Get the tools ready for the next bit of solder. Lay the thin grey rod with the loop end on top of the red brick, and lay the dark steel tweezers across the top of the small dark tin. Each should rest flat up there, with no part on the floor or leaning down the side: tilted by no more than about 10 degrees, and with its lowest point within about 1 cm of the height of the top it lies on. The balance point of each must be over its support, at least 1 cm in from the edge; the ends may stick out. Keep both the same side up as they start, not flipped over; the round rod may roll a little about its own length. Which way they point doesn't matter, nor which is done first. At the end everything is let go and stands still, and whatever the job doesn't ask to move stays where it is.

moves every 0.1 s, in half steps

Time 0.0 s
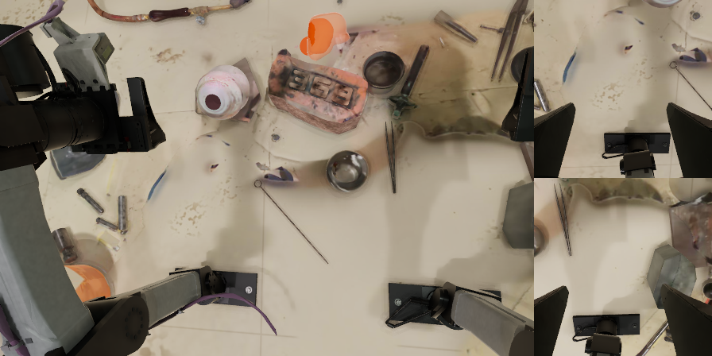C572 R575608289503587549600500493087 L427607296504587548600500493087

R482526509504498500484
R465554518506498500484
R443584523510498501475
R431596522512500501484
R431604518512502501481
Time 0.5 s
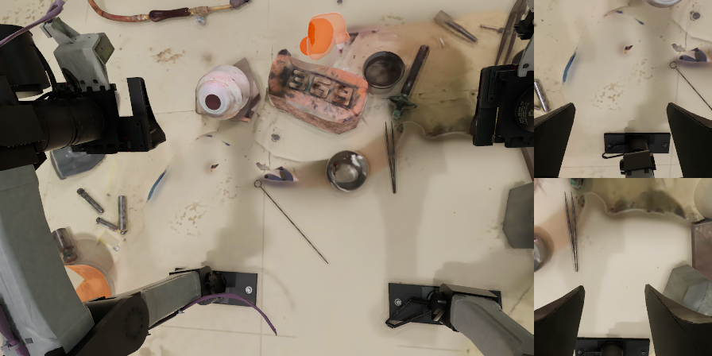C572 R565625295500585553600501499054 L427607296504587548600500493087

R433610517510504501490
R439614517510506501488
R441616519508508502493
R441614519508508502491
R441614521508508502495
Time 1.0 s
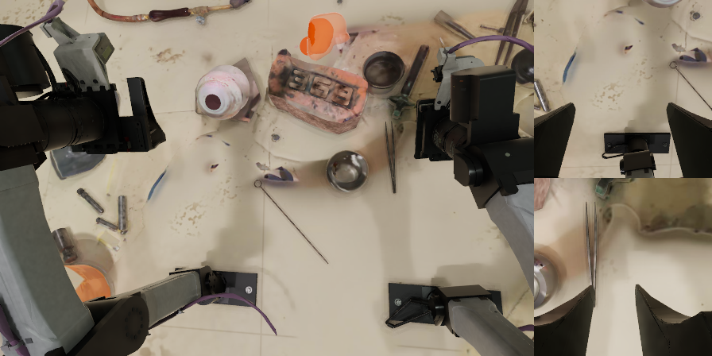C572 R550651301498581559600502501037 L427607296504587548600500493087

R443620521506506500494
R443624519504506500500
R455600514502506500500
R465576512502508500500
R482538509504508500500
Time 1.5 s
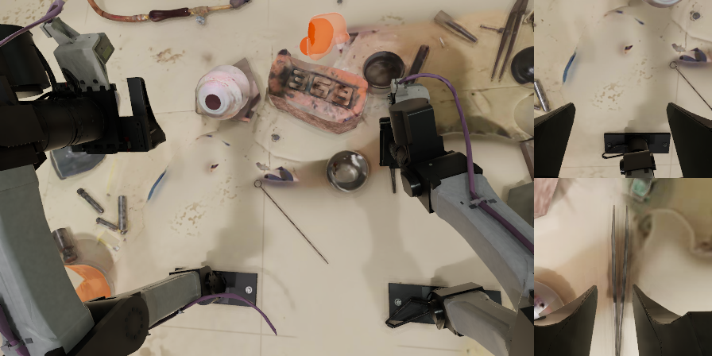C572 R540673304497579561600502502032 L427607296504587548600500493087

R492514506504506500500
R500500506504506500500
R498496508504504500500
R498496506
R498496506
R498496506
R498496506
R498496506
